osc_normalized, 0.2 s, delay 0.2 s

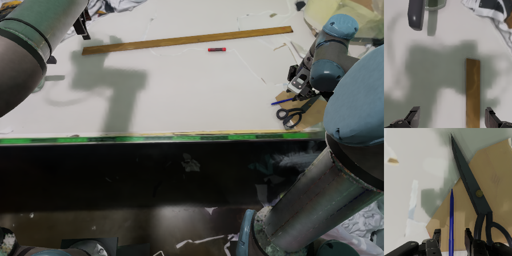R 541 -389 47, -1 0 -100, -97 -26 0, 37. L 750 346 167, 0 0 -100, 99 11 0, 88. Camera 76 10 778, 42 -3 -91, -3 -100 1

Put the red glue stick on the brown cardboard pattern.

[0.000, 0.000, 0.000, 0.000, 0.000, 0.000, 0.15, 0.000, 0.000, 0.000, 0.000, 0.000, 0.000, -1.00]
